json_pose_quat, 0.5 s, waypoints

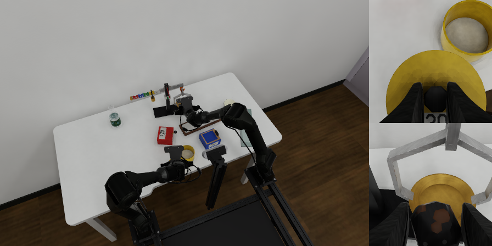R 510 -110 93, 86 -11 -49, -12 -99 1, 39. L 177 68 131, 55 -19 -81, -32 -95 1, 18. Camera -316 243 1181, 53 -23 -81, -40 -92 0
{"right": {"position": [0.510, -0.110, 0.093], "rotation": [0.035, 0.862, -0.050, 0.503], "gripper": 0.039}, "left": {"position": [0.177, 0.068, 0.131], "rotation": [0.053, 0.939, -0.152, 0.303], "gripper": 0.018}}

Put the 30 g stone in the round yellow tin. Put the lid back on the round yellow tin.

{"right": {"position": [0.480, -0.052, 0.125], "rotation": [-0.051, 0.862, 0.067, 0.500], "gripper": 0.022}, "left": {"position": [0.163, 0.094, 0.127], "rotation": [0.045, 0.941, -0.149, 0.300], "gripper": 0.004}}
